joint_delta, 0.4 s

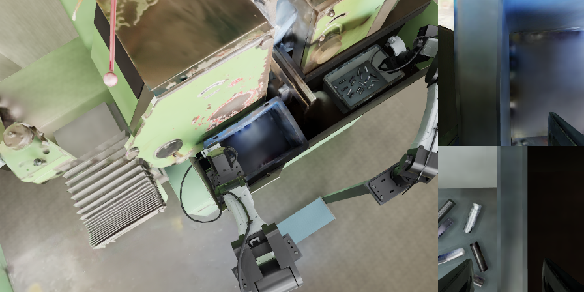R joints -51 171 120 -28 -22 -49, 381 -622 67, 42 10 -90, 1 -100 -10, 53. L joints -7 90 37 -8 -1 -6, 332 212 297, 49 -4 -87, -2 -100 3, 53. Camera 126 230 1274, 27 -5 -96, -52 -85 -10

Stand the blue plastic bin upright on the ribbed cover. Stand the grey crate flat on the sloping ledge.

R501505514489515501460 L501504501502494496459
